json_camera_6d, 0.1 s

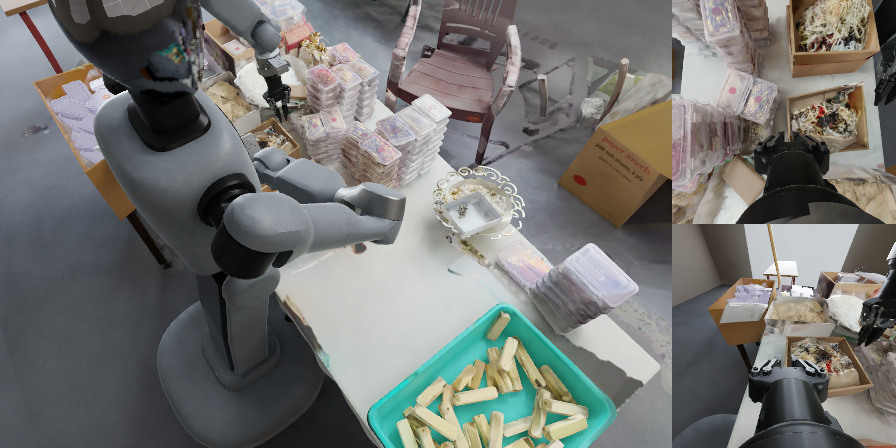R -314 -201 1425, -49 -19 85, 78 -53 33, 21. L -177 -352 1530, 12 65 75, -82 49 -30, 18. Camera 1220, 1 -54 -84
{"right": {"position": [-0.314, -0.201, 1.425], "rotation": [-0.392, -0.827, -0.403, 0.782, -0.530, 0.328], "gripper": 0.021}, "left": {"position": [-0.177, -0.352, 1.530], "rotation": [0.567, 0.578, -0.587, -0.815, 0.495, -0.300], "gripper": 0.018}}

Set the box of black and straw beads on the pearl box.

{"right": {"position": [-0.313, -0.196, 1.436], "rotation": [-0.388, -0.829, -0.402, 0.784, -0.527, 0.329], "gripper": 0.022}, "left": {"position": [-0.178, -0.347, 1.542], "rotation": [0.567, 0.579, -0.587, -0.816, 0.494, -0.301], "gripper": 0.020}}
